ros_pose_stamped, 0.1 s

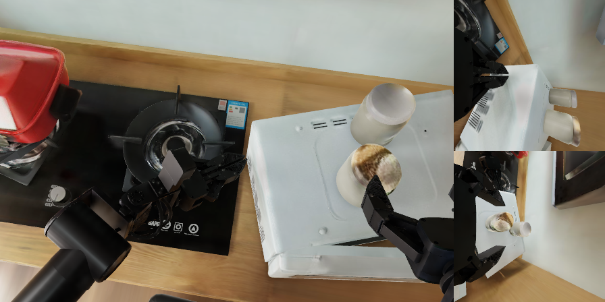R 371 -221 385, 79 14 -60, 16 -99 -1, 103. L 429 28 134, 66 -63 -41, -69 -72 0, 5. Camera 158 -10 890, 36 8 -93, 23 -97 0
right_pose: {position: {x: 0.3712, y: -0.2209, z: 0.3854}, orientation: {x: -0.890, y: -0.072, z: -0.448, w: 0.040}}
right_gripper: {position: 0.1030}
left_pose: {position: {x: 0.4295, y: 0.0280, z: 0.1343}, orientation: {x: 0.781, y: -0.312, z: 0.502, w: 0.202}}
left_gripper: {position: 0.0046}

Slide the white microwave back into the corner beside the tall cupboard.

left_pose: {position: {x: 0.4371, y: 0.0231, z: 0.1360}, orientation: {x: 0.779, y: -0.310, z: 0.505, w: 0.205}}
left_gripper: {position: 0.0000}
